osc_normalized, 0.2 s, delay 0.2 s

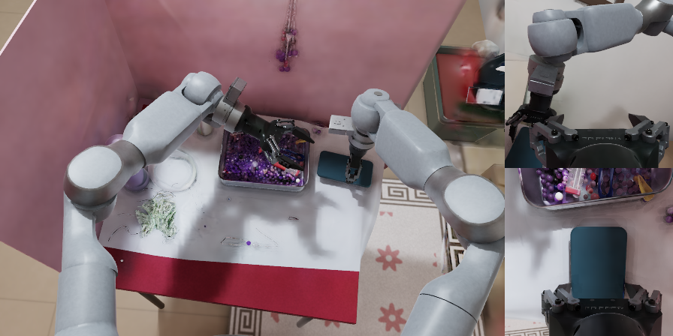R 605 -258 24, -1 -4 -100, 99 -13 -1, 86. L 532 -115 232, -35 -91 -21, -90 27 33, 101. Camera 60 2 1151, 42 1 -91, 8 -100 2

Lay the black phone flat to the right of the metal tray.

[-0.004, 0.002, -0.026, -0.009, 0.004, 0.010, -0.38, 0.000, 0.000, 0.000, 0.000, 0.000, 0.000, -0.99]
